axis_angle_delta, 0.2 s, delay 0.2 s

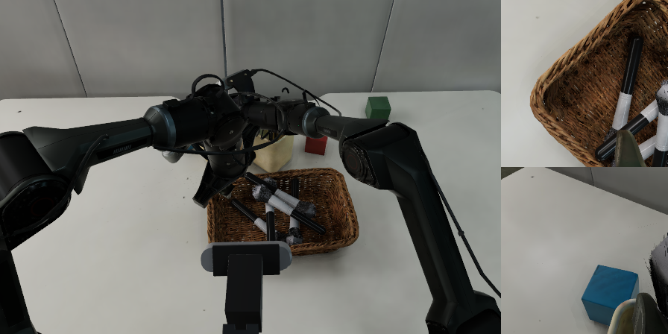R 544 66 131, 53 74 -41, 73 -64 -22, 17. L 287 20 199, 27 -5 -96, 78 -57 25, 39. Camera -240 -1 834, 66 -2 -75, -3 -100 0

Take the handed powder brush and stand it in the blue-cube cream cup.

right position: -0.2 0.1 0.1; rotation: 0.31 0.41 0.85 0.3; gripper: 3.4
left position: 0.0 0.0 0.0; rotation: 0.72 -0.08 0.69 0.1; gripper: 4.0
